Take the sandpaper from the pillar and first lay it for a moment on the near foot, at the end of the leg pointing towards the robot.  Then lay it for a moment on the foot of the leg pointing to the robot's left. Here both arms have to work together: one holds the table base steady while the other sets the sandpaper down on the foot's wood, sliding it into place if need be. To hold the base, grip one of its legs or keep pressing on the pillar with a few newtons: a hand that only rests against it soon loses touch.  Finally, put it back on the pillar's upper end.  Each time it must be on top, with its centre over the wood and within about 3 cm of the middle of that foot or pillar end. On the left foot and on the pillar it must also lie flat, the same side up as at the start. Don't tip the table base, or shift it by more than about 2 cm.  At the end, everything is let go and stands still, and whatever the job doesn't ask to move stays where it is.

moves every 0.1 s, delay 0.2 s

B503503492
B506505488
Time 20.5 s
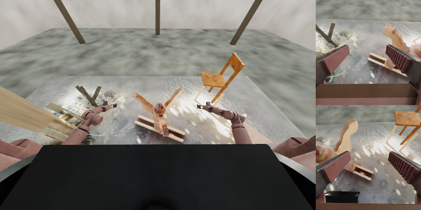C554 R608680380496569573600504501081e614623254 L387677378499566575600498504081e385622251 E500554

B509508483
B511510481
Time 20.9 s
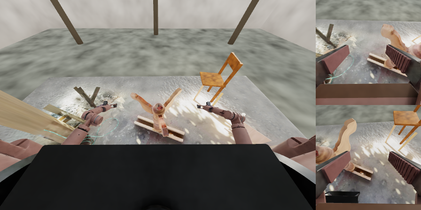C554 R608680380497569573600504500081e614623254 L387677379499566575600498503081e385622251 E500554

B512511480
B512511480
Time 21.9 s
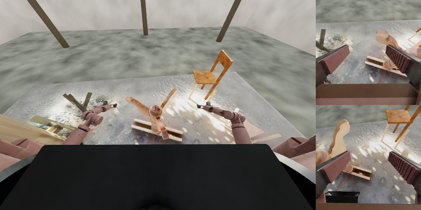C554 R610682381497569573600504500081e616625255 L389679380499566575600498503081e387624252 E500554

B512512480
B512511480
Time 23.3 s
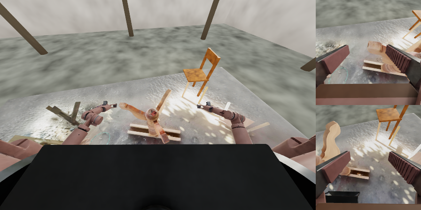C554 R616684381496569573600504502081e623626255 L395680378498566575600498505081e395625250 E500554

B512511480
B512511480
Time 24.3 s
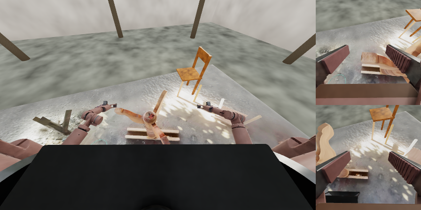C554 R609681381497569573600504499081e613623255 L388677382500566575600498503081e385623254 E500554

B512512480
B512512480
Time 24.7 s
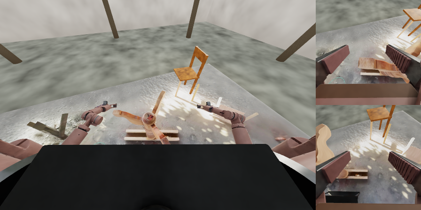C554 R610682381498569573600504499081e614624255 L389679383500566575600498502081e385624255 E500554

B512511480
B512511480
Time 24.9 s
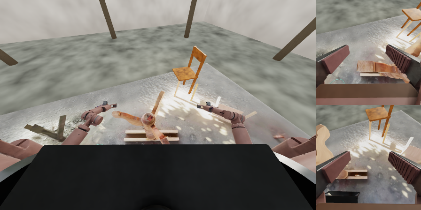C554 R609681381498569573600504499081e613624255 L388678382500566575600498503081e384623255 E500554

B512512480
B511512480
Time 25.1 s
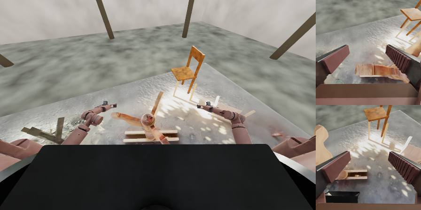C554 R607678379498569573600504499081e611621253 L386675381500566575600498502081e383620253 E500554

B511512480
B511512480
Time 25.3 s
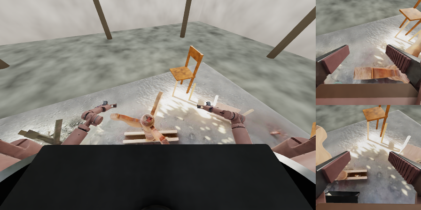C554 R604681379498569573600504498081e607624253 L383678383501566575600498501081e378623255 E500554

B512511480
B512511480
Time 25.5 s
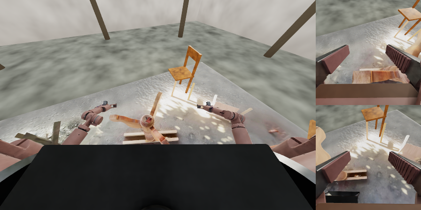C554 R604681379498569573600504498081e607624253 L383678383501566575600498501081e378623255 E500554

B512511480
B512512480
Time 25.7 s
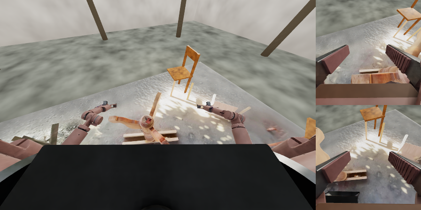C554 R610683383498569573600504499081e614626256 L389680385500566575600498502081e385625257 E500554

B511512480
B508509486
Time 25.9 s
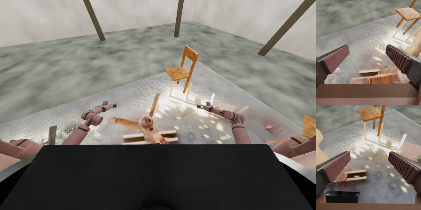C554 R611680379498569573600504499081e615623253 L390677381500566575600498502081e386622253 E500554

B505506491
hold
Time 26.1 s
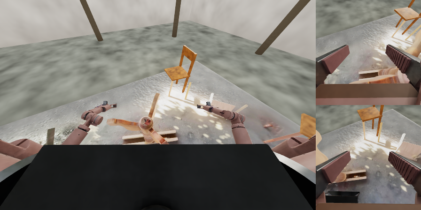C554 R612680380497569573600504500081e617623254 L391677381499566575600498503081e388622253 E500554

hold
hold
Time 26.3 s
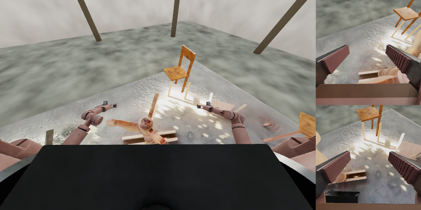C554 R612680381497569573600504500081e617623254 L391677380499566575600498503081e388622252 E500554

hold
hold
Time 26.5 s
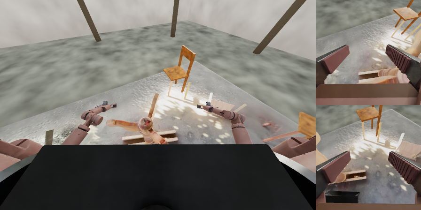C554 R612680381497569573600504500081e617623254 L391677380499566575600498503081e388622252 E500554

L507500498499501500495
L514500495499502500495
L525501492499504501490
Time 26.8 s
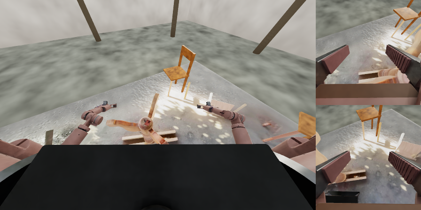C554 R612680381497569573600504500081e617623254 L391677380499567575600498503081e388622252 E500554

L534503489498505501490
L545504486497507501490
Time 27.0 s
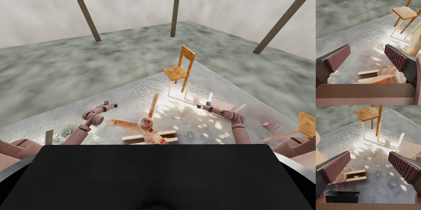C554 R612680381497569573600504500081e617623254 L395677379501567574600498501076e390622252 E500554

L552506483496509501495
R499500500 L554508483496509500500
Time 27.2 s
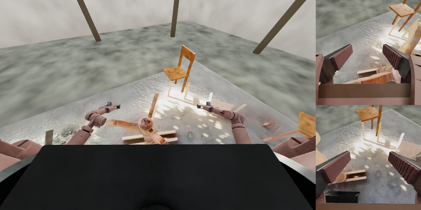C554 R612680381497569573600504500081e617623254 L403678377503569573600499496068e393623251 E500554

L554510483496508501500
L554513483496508501500
